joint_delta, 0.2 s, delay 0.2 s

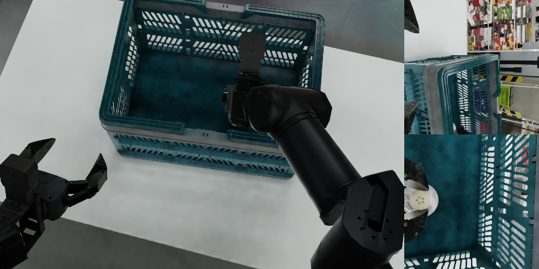R joints -66 -12 83 -48 -105 38 -38, 628 -57 146, 45 6 -89, 14 -99 1, 28. L joints 33 32 1 -148 42 39 29, 399 222 273, 88 -8 -47, -7 -100 3, 94. Camera 168 -75 1153, 32 8 -94, 25 -97 0

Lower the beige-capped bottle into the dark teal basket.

R504518506533507493519534 L134398566629898930782500
